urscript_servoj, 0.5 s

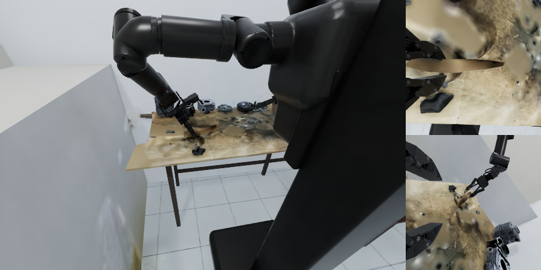R joints -17 -48 29 -109 -52 40 51, 359 -41 185, -3 94 -33, 84 -16 -53, 84. L joints -22 95 -59 -112 32 8 -36, 296 361 71, 11 -43 -90, -97 -26 0, 30. Camera -447 413 555, 82 -12 -55, -15 -99 0
servoj([-0.3006, -0.8301, 0.5006, -1.9041, -0.9057, 0.7015, 0.8935]) # right
rq_move(46) # right
servoj([-0.3869, 1.6639, -1.0251, -1.9598, 0.5604, 0.1349, -0.6357]) # left
rq_move(181) # left

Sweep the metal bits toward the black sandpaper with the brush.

rq_move(44) # right
servoj([-0.4942, 1.5522, -1.0355, -1.7542, 0.5370, 0.1552, -0.7085]) # left
rq_move(208) # left
